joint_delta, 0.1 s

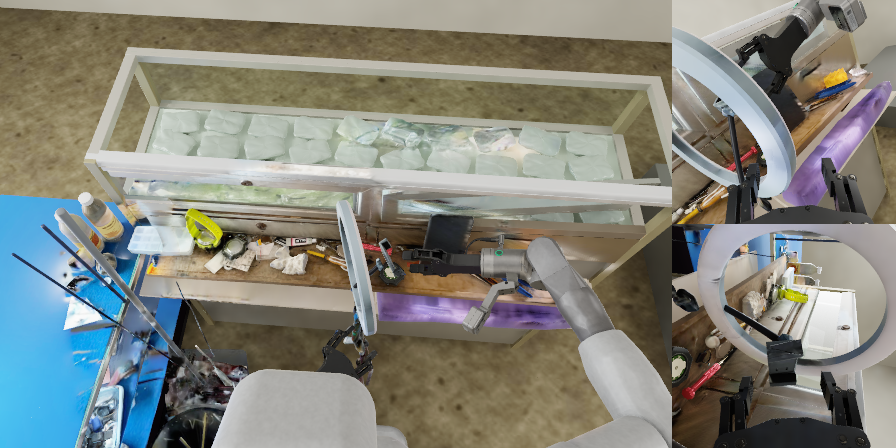R joints 59 63 -73 -79 -49 -62 -22, 441 -159 174, 12 94 -31, -4 32 95, 65. L joints 36 19 36 -125 26 -3 1, 282 -61 120, 75 -66 -1, -63 -70 -33, 60. Camera 16 -32 1115, 47 3 -88, 6 -100 0

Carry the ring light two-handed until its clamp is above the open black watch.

R535516451507482493464501 L528521490488498490509500
